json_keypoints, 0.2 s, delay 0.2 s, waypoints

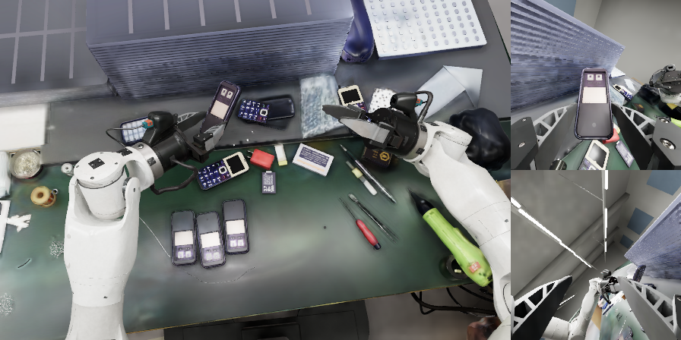R 451 -159 220, 26 87 41, 70 12 -71, 73. L 526 63 121, 53 -77 -35, -68 -63 36, 53. Camera 167 32 870, 31 -5 -95, -16 -99 0
{"right": {"points": [418.9, -263.3, 171.0, 418.1, -164.3, 253.1, 483.0, -152.9, 187.5]}, "left": {"points": [462.6, 155.6, 162.9, 501.2, 39.9, 133.8, 551.1, 86.3, 107.3]}}

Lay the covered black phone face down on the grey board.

{"right": {"points": [419.9, -263.2, 171.5, 417.4, -163.8, 253.5, 483.4, -152.2, 187.2]}, "left": {"points": [513.2, 150.9, 128.7, 548.2, 71.7, 40.3, 590.8, 114.6, 39.4]}}
